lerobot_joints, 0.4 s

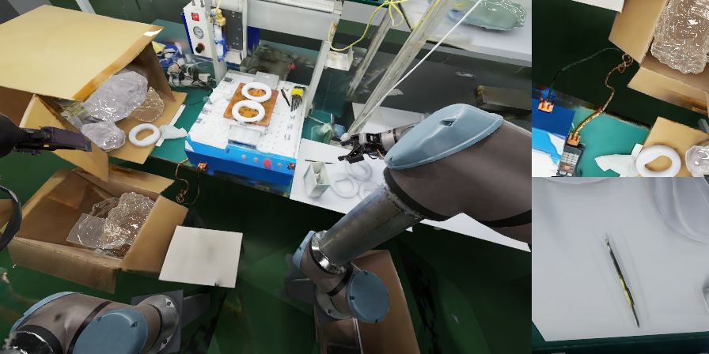R joints 41 -73 109 -105 -51 -117, 534 -455 119, 31 62 -72, -88 47 3, 87. L joints 71 -127 112 -102 -82 -16, 368 358 424, 49 -2 -87, 1 100 -2, 88. Camera 73 -1 760, 48 -13 -87, -13 -99 8
{"right_j1.pos": 41.2, "right_j2.pos": -73.3, "right_j3.pos": 108.9, "right_j4.pos": -105.5, "right_j5.pos": -50.5, "right_j6.pos": -116.7, "right_grip.pos": 99, "left_j1.pos": 71.3, "left_j2.pos": -127.5, "left_j3.pos": 111.7, "left_j4.pos": -101.9, "left_j5.pos": -82.1, "left_j6.pos": -16.0, "left_grip.pos": 100}

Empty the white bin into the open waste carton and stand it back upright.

{"right_j1.pos": 40.5, "right_j2.pos": -80.3, "right_j3.pos": 114.1, "right_j4.pos": -110.1, "right_j5.pos": -49.5, "right_j6.pos": -106.4, "right_grip.pos": 100, "left_j1.pos": 71.3, "left_j2.pos": -127.5, "left_j3.pos": 111.7, "left_j4.pos": -101.9, "left_j5.pos": -82.1, "left_j6.pos": -16.0, "left_grip.pos": 100}
